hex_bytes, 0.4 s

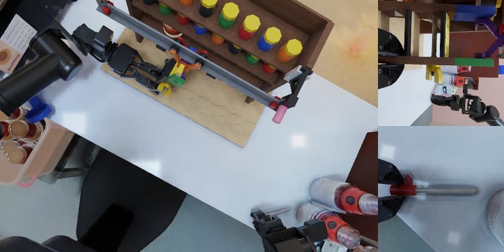R 302 825 -242, 1 100 1, 23 1 -97, 17. L -17 725 189, 87 17 -47, -48 0 -88, 12. Camera 840, 9 99 9, 100 -9 0

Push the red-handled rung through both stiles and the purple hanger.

7EC8026ED7FF8027F8FFF8067FC80E7FC803808FFF
